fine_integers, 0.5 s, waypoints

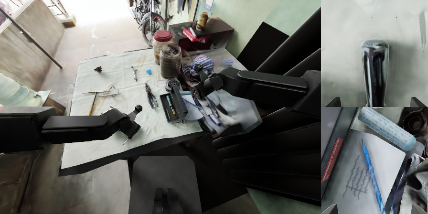R 558 -173 152, 35 24 -91, 57 -82 0, 56. L 389 174 65, 11 -8 -99, -60 -80 0, 53. Base. Camera 220 25 580, 50 0 -87, -1 -100 -1
55789,-17262,15195,-28120,-8816,-6234,5637,38913,17381,6494,29308,-9871,1969,5292,0,0,0

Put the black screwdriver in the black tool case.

55782,-17185,15255,-28103,-8781,-6141,5778,39079,18131,3818,29308,-9871,1969,5400,-1,0,-4
